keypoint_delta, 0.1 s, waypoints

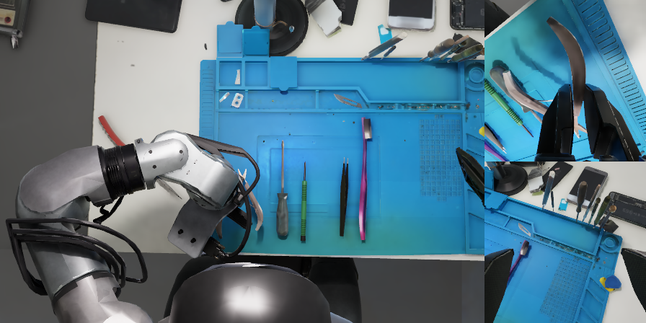R 285 664 76, -31 60 74, 93 4 36, 82. L -42 811 9, 6 99 -12, -82 12 55, 9. Camera 865, -3 100 8, 100 3 0

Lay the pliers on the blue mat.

R500500500496500498505500502 L501531501510498495494500505
